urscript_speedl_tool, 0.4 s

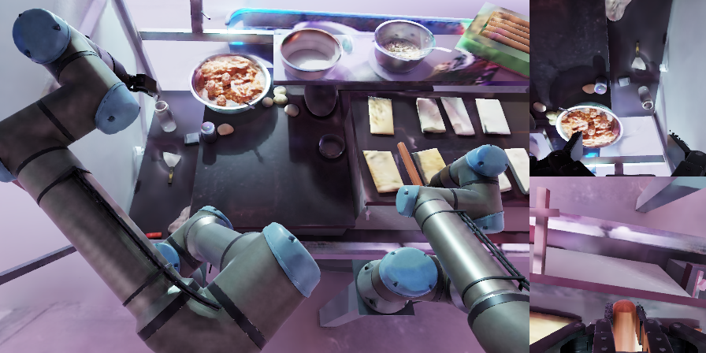R 497 907 434, -2 98 19, -99 0 -14, 24. L -331 559 556, -1 86 50, -100 -4 4, 88. Camera 1289, -1 87 49, 100 1 0

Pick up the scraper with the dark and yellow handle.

speedl(in_tool([0.000, 0.000, 0.000, 0.00, 0.00, 0.00]), a=5) # right
rq_move(255) # right
speedl(in_tool([-0.022, 0.067, 0.075, 0.00, 0.07, 0.43]), a=5) # left
rq_move(0) # left
